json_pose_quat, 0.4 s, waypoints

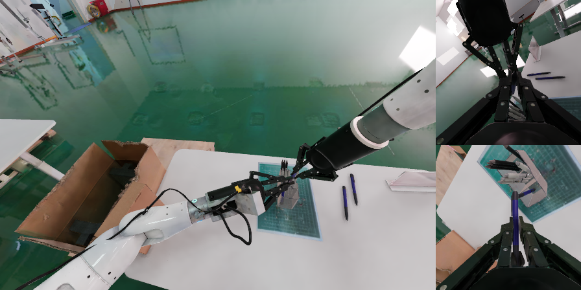R 523 -90 229, 11 33 -94, -61 -72 -33, 9. L 479 -63 256, 52 -85 -7, -72 -39 -58, 9. Camera 215 21 707, 61 26 -75, 25 -96 -12
{"right": {"position": [0.523, -0.090, 0.229], "rotation": [0.177, -0.927, 0.329, 0.004], "gripper": 0.009}, "left": {"position": [0.479, -0.063, 0.256], "rotation": [0.136, 0.501, -0.533, 0.668], "gripper": 0.009}}

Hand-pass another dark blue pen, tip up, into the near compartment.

{"right": {"position": [0.523, -0.092, 0.230], "rotation": [0.180, -0.927, 0.329, 0.006], "gripper": 0.029}, "left": {"position": [0.479, -0.064, 0.256], "rotation": [0.137, 0.502, -0.533, 0.668], "gripper": 0.000}}
